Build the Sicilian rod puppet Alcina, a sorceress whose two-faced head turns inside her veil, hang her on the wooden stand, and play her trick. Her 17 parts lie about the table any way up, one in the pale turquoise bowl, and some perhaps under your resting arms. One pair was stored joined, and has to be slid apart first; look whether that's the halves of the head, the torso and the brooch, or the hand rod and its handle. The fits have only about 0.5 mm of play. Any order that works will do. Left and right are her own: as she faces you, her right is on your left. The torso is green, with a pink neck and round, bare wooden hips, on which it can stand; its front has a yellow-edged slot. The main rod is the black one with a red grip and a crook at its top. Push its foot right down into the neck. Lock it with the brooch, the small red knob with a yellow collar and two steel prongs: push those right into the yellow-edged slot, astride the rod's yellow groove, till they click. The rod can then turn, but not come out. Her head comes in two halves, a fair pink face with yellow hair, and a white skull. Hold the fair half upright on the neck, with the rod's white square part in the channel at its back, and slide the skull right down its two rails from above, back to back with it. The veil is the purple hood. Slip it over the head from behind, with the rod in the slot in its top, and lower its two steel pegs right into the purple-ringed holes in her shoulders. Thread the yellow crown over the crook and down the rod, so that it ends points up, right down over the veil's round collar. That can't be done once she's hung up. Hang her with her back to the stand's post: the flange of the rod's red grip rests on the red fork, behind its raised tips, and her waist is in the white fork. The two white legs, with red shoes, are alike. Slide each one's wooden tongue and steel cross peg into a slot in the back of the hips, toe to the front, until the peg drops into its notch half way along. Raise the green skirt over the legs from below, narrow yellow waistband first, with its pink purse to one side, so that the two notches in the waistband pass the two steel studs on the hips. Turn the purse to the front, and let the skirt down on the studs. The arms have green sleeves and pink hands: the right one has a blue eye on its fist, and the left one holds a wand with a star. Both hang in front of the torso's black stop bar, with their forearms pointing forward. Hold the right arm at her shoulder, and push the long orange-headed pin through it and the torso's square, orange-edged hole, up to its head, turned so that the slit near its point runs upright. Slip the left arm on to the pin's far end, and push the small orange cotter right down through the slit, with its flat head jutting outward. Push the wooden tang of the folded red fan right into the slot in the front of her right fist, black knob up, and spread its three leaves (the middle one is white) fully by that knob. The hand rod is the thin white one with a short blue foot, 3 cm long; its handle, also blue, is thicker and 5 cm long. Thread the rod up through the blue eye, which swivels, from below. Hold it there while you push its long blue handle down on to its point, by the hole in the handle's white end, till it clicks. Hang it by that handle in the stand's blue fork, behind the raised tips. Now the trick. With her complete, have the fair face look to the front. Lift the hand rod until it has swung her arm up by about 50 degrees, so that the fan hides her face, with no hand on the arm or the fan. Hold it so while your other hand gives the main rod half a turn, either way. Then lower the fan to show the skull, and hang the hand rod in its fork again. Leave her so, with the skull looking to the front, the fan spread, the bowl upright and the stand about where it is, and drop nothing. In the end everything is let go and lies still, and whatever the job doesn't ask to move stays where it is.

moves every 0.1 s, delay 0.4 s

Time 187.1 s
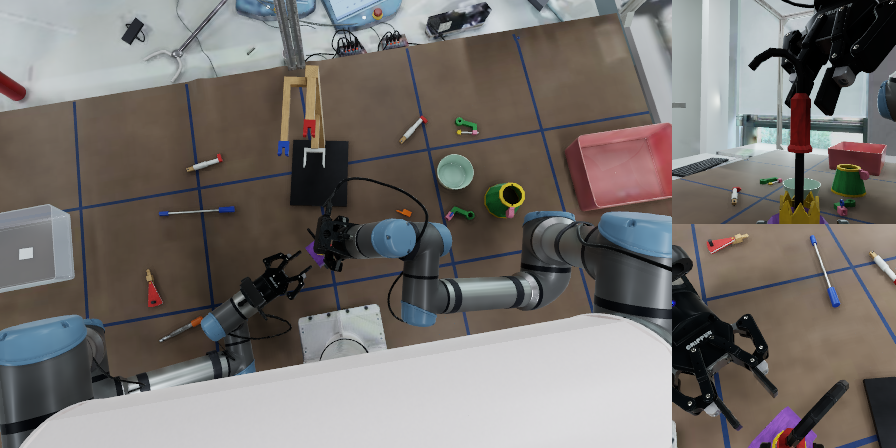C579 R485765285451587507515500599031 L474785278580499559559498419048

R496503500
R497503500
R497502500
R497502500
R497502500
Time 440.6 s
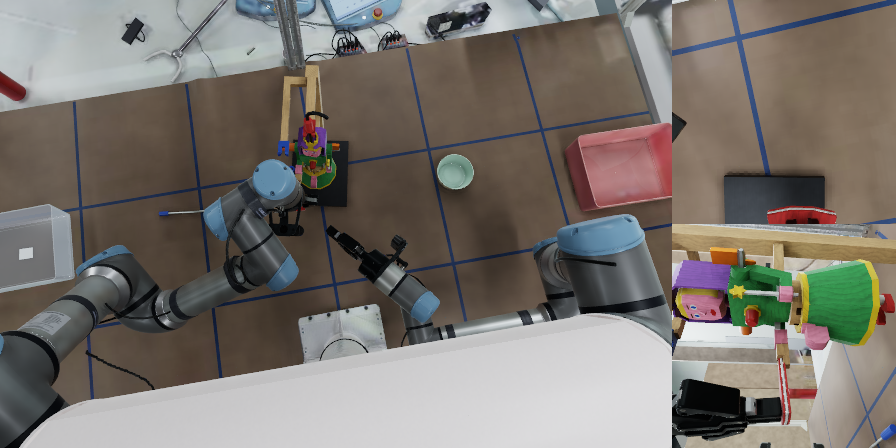C579 R490765295424510564508599494031 L468765311503600506400503504010

L525500510498449497490
L525500513498448497490
L523500515498449497490
L521500517498450497490
L518500516498455497490
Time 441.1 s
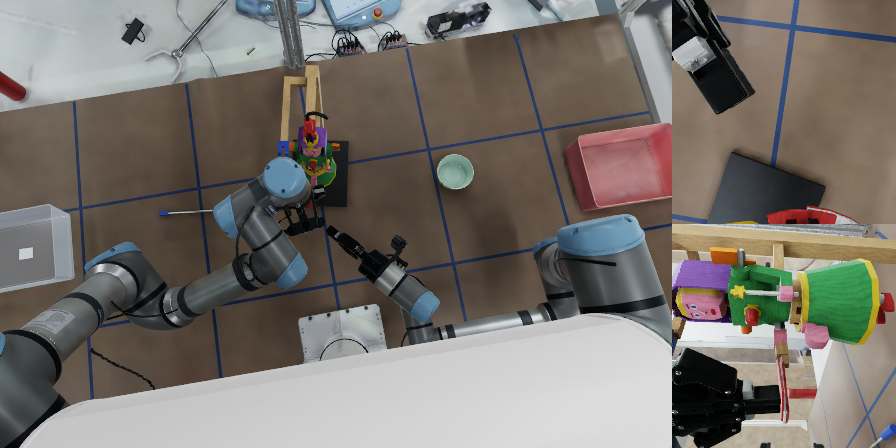C579 R490765295424510564508599494031 L473764313503600506407505465010

L514500515499461498490
L510500514499468498490
L507500512499475499490
L504500508499483499490
L503501505499489499490
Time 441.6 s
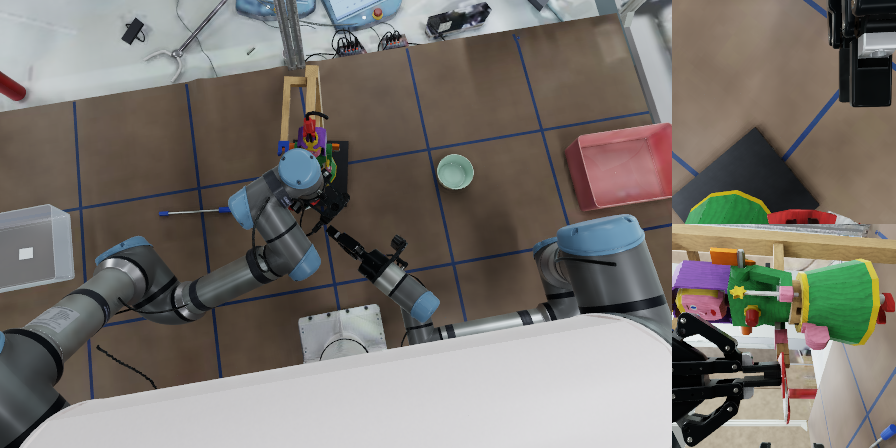C579 R490765295424510564508599494031 L480764317504600506437507423010

L501501503500494500490
L501501502500497500490
hold
hold
hold
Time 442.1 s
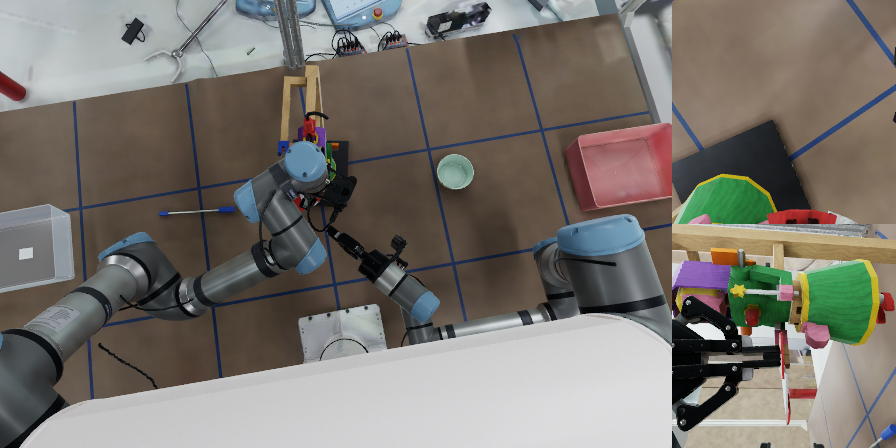C579 R490765295424510564508599494031 L482764320504600506457507410010

hold
hold
hold
L499500499500500500514
L499500499500500500514
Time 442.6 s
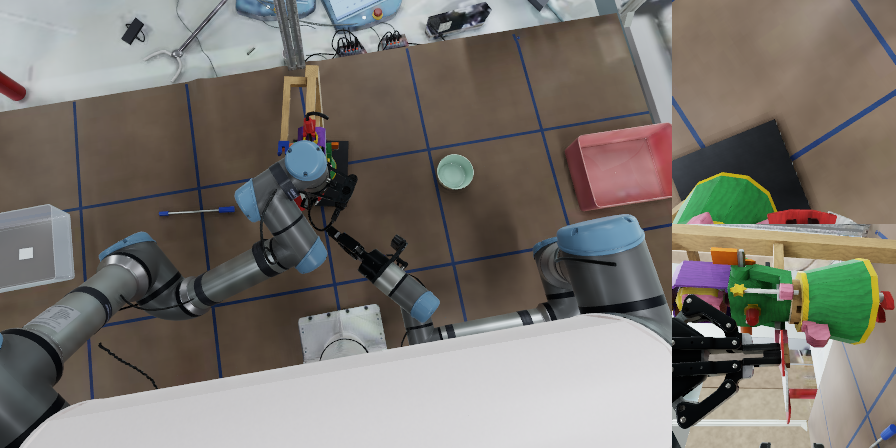C579 R490765295424510564508599494031 L483764320504600506459507409010

L499500499500500500514
L499500499500500500514
L500500499500500500512
hold
hold
hold
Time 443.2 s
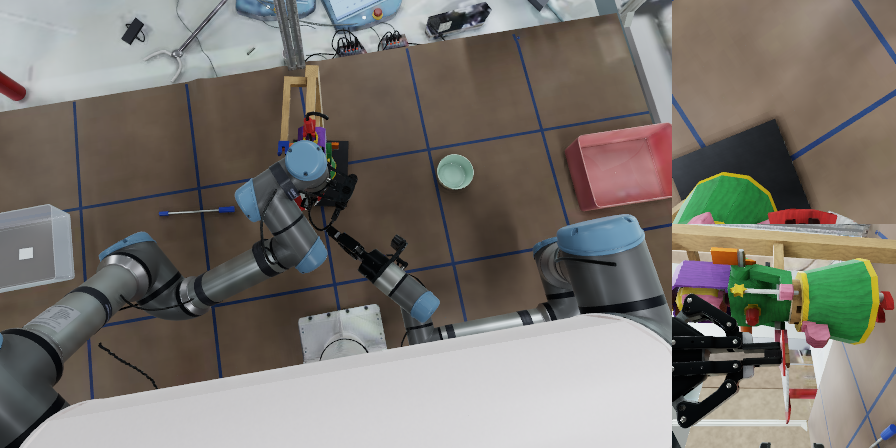C579 R490765295424510564508599494031 L483764320503600506459507409018

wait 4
L500492500
L500484500
L499469499
L500456499
L499461500
L500471500
L500481501
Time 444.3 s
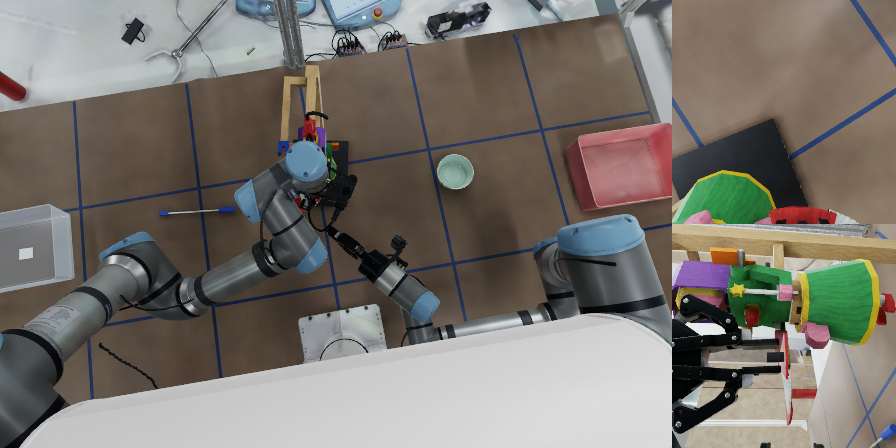C579 R490765295424510564508599494031 L482763320503600505459506409024

L500489501
L500493502
L500495502
L500497502
L500498501
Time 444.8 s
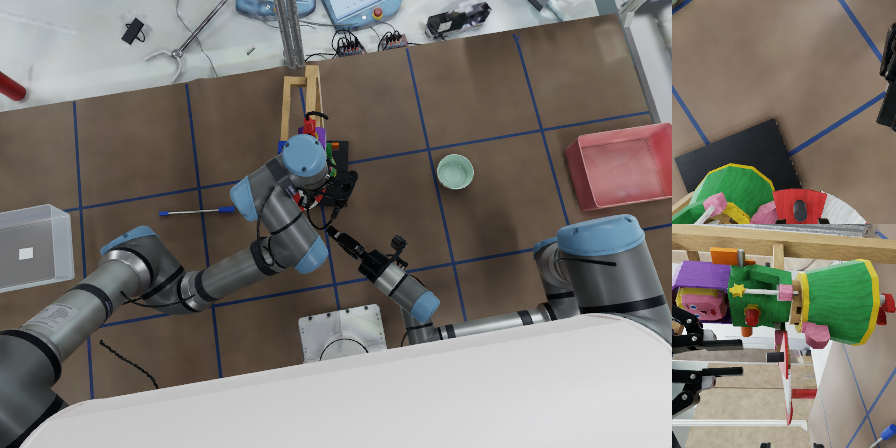C579 R490765295424510564508599494031 L482754319503600505459506409024

hold
hold
hold
hold
L489506495500500500505
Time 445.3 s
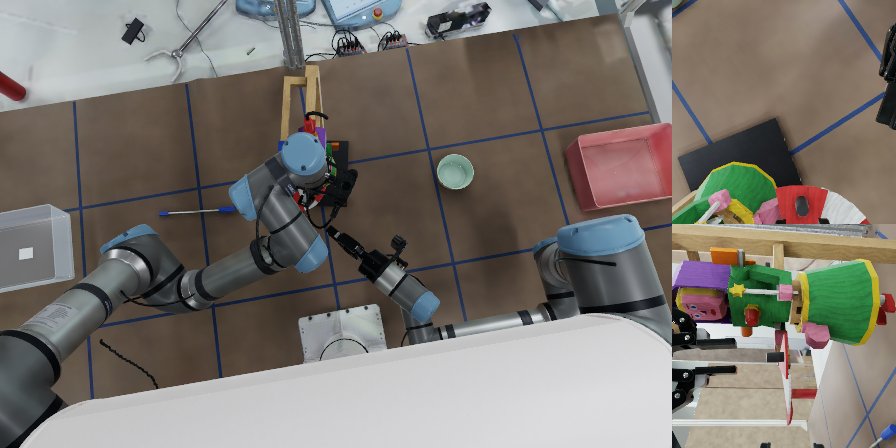C579 R490765295424510564508599494031 L482752320503600506459507409024

L477511490500500500505
L457520483500500500505
L440527476500500500505
L425533473
L415536470
L410543476500497504500
L408548482500494507500
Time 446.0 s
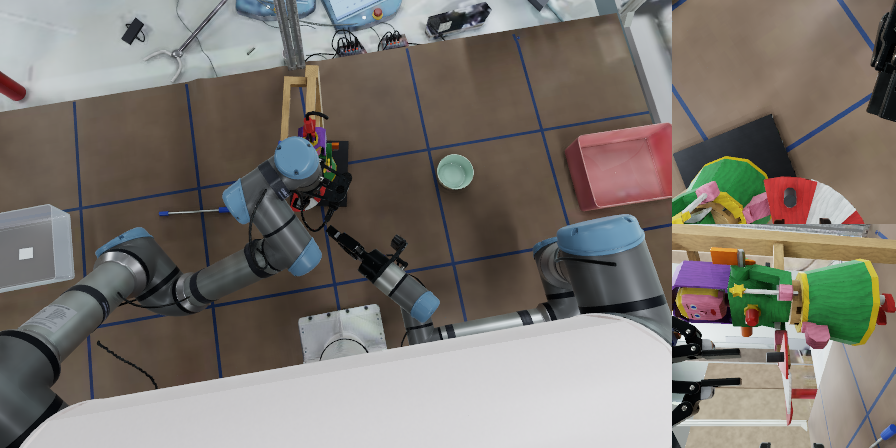C579 R490765295424510564508599494031 L478754318504600506459507409027

L407553491500490511500
L407557497501487515500
L406557502501485518500
L405557505501483520500
L403553507502482521500
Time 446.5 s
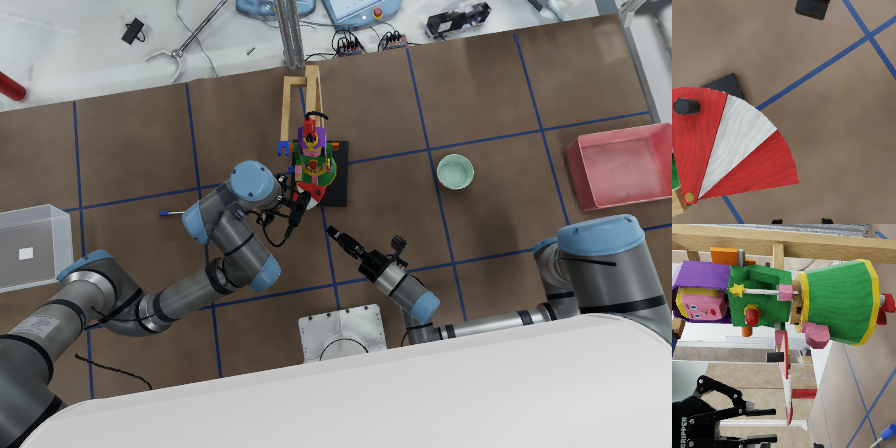C579 R490765295424510564508599494031 L453766310501600506461506408029

L401551507502481523500
L398546507502481524500
L396541507502481525500
L394536508501482525500
L393531508501482525500
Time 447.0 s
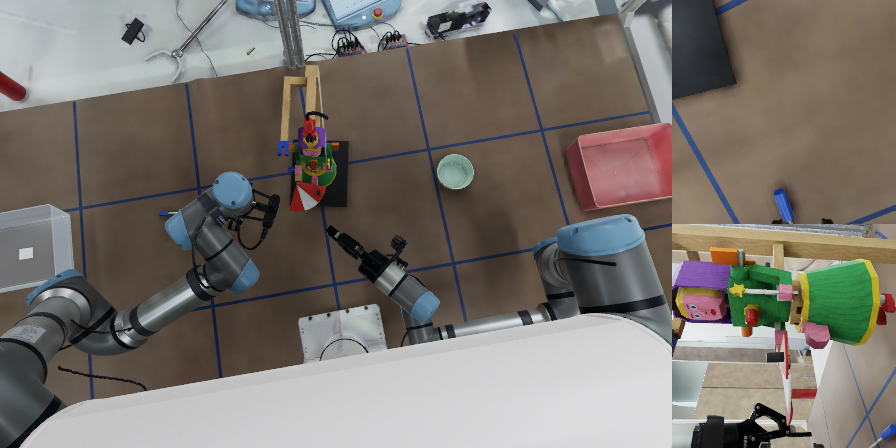C579 R490765295424510564508599494031 L425782311482598506475502403029

L392528509501484524500
L392527510501484524500
L399535515501488519500
L406543519501491514500
L423550517501494509500
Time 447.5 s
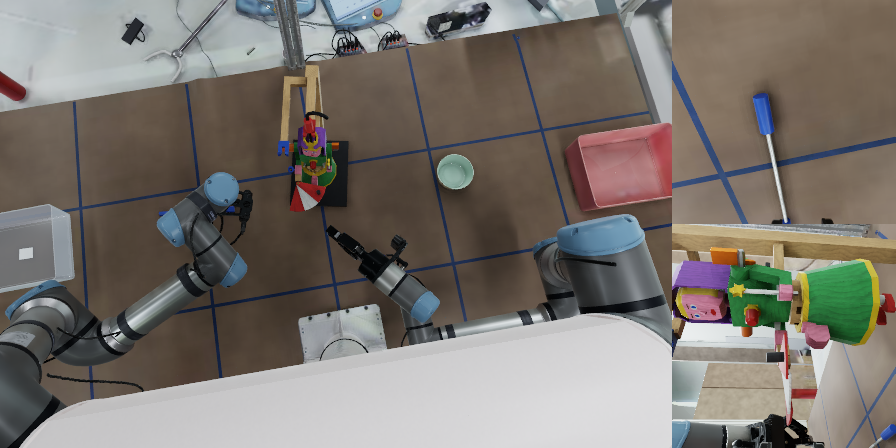C579 R490765295424510564508599494031 L395794314458591502494500400029

L438555513500497505500
L458543507500498503500
L473530503
L485518501
L491509500
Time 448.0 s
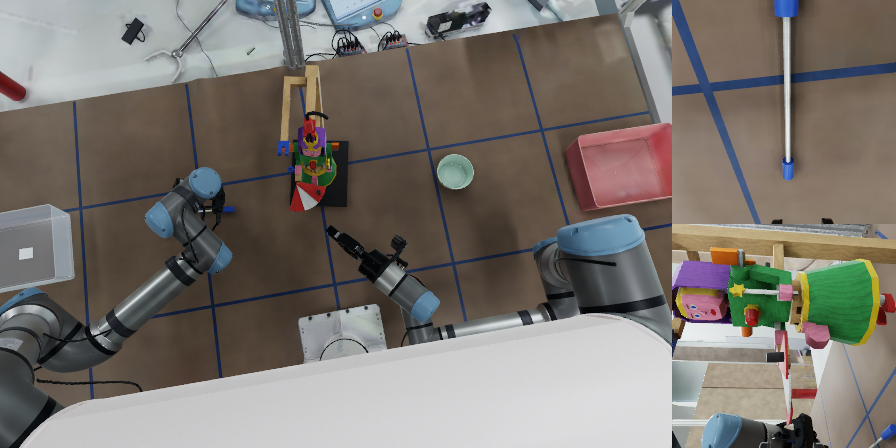C579 R490765295424510564508599494031 L367805319442581498505501400029

L495505499
L497503499
L498501499
hold
hold
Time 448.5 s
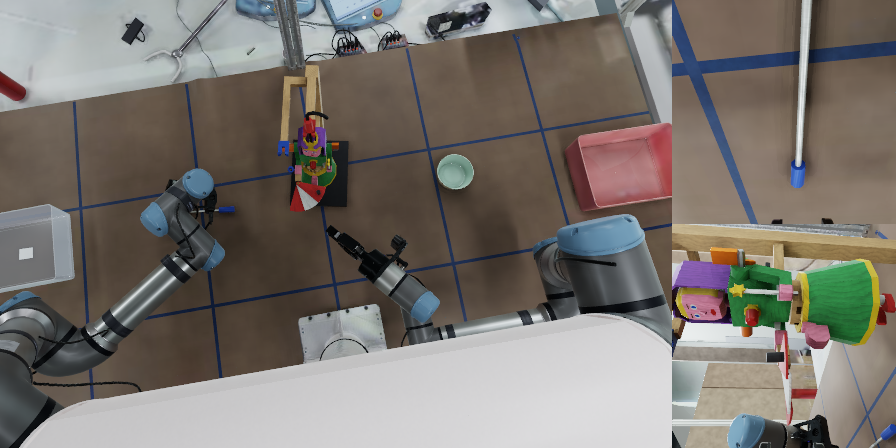C579 R490765295424510564508599494031 L359814320441581497506501400029

L501499500
L502498500
L502498500
L502499500
L502499500
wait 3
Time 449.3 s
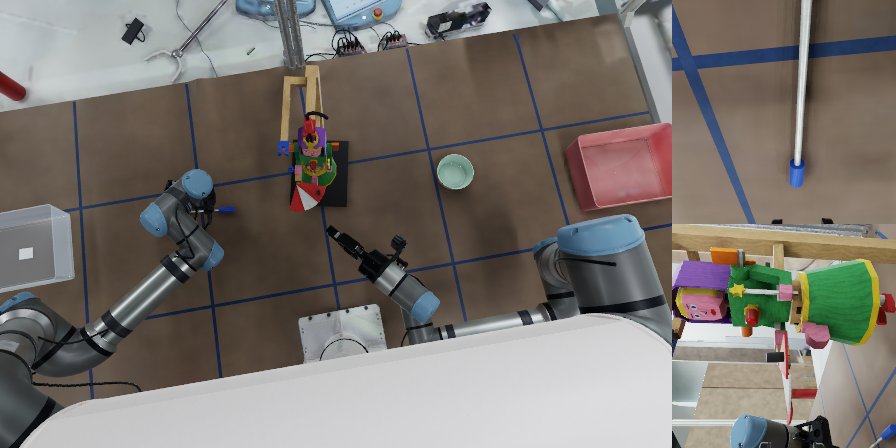C579 R490765295424510564508599494031 L358815320440580497507501400029

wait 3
L497506500500500498500
L495512500500500496500
L492517500500500495500
L488520499500500494500
L486521499500500494500
L488517499500500495500
L489516499500500495500
L489515500500500495500
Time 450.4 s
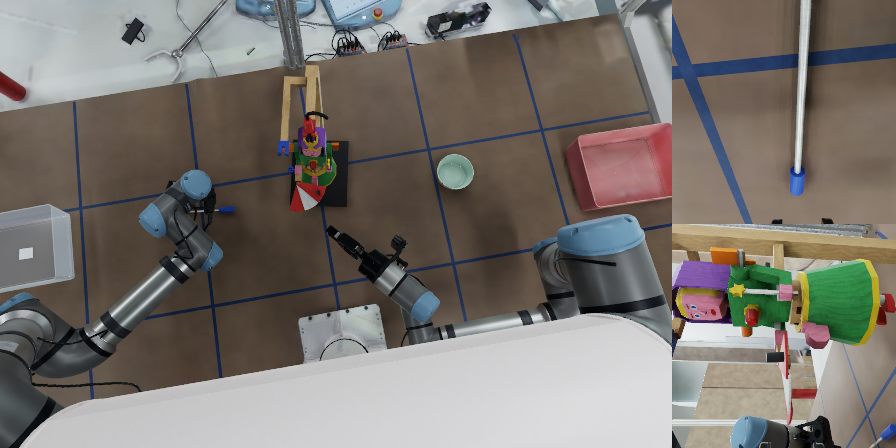C579 R490765295424510564508599494031 L358816320443582497506501400029

L489515500500500495500
L489515500500500495500
L490514500500499496500
L490513500500499496500
L492510500
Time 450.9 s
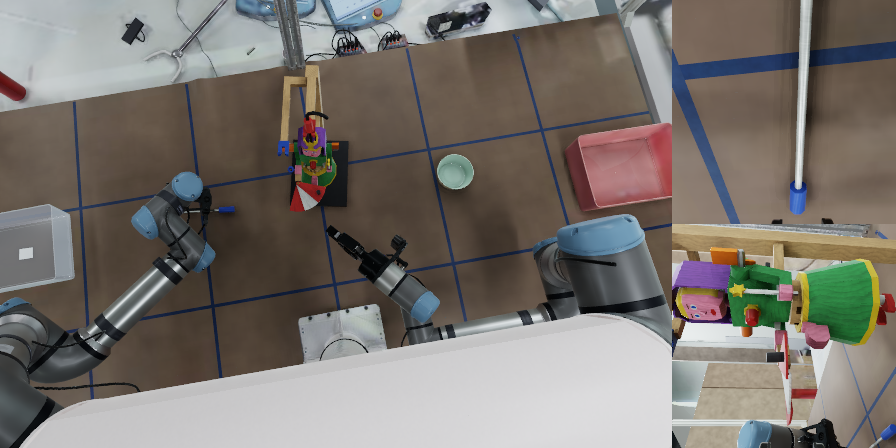C579 R490765295424510564508599494031 L355822320448585497506500400029

L492509500
L492508499
L492508499
L492508499
L493507500
